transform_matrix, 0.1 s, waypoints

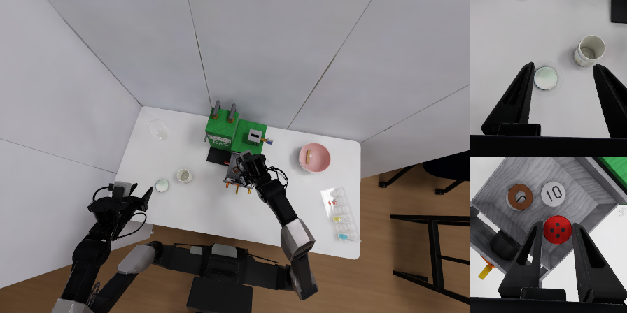R 407 -44 162, 41 28 -87, 58 -82 1, 26. L 264 332 242, 76 -2 -64, -2 -100 0, 58. Camera 235 -16 952, 27 4 -96, 16 -99 0
right matrix: 0.707 0.577 0.408 0.407 0.505 -0.816 0.281 -0.044 0.495 0.007 -0.869 0.162; gripper: 0.026
left matrix: 0.644 -0.020 0.765 0.264 -0.010 -1.000 -0.018 0.332 0.765 0.004 -0.644 0.242; gripper: 0.058

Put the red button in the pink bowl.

right matrix: 0.776 0.441 0.451 0.436 0.383 -0.898 0.218 -0.092 0.501 0.004 -0.865 0.173; gripper: 0.015
left matrix: 0.644 -0.018 0.765 0.264 -0.007 -1.000 -0.017 0.332 0.765 0.006 -0.644 0.242; gripper: 0.059
